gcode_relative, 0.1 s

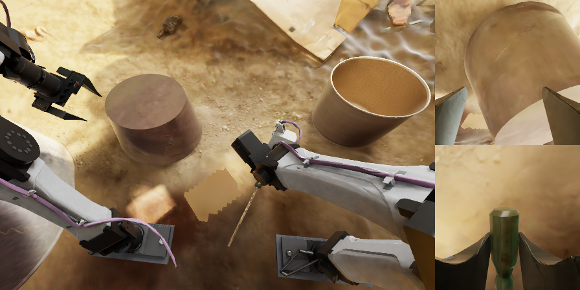R 232 -125 70, 46 -25 -85, -43 -90 3, 30. L 363 449 219, 22 3 -97, 92 -33 20, 87. Camera 48 -18 647, 42 10 -90, 8 -99 -7

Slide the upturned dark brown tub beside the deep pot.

T1 G91 G1 X-7.0 Y-1.2 Z-3.1 A0.1 B0.1 C-0.1 S0.0
T2 G91 G1 X-0.9 Y0.0 Z-9.1 A-0.7 B1.0 C1.8 S87.0
